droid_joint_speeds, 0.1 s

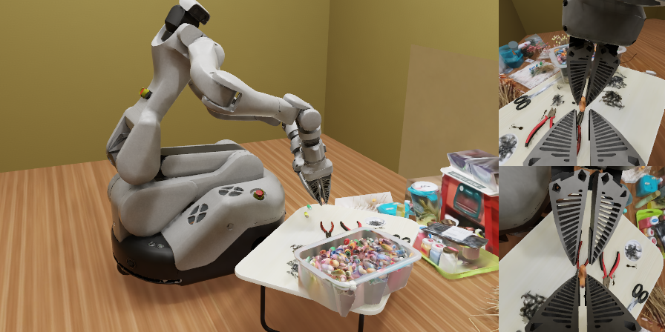R joints -129 -67 54 -131 -2 -29 51, 305 -423 133, 28 8 -96, 94 -22 26, 10. L joints 21 -2 63 -82 5 31 -48, 316 -377 138, -12 -79 -60, -98 21 -8, 21. Base. Head -54 47. Camera -668 -1881 895, 40 85 -34, 90 -43 0

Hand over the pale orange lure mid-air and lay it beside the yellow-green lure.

[0.00, 0.00, 0.00, 0.00, 0.00, 0.00, 0.00, 0.98, -0.03, -0.12, 0.02, 0.14, 0.00, 0.00, 0.03, 0.81, 0.000, 0.000, 0.00, 0.00, 0.00]
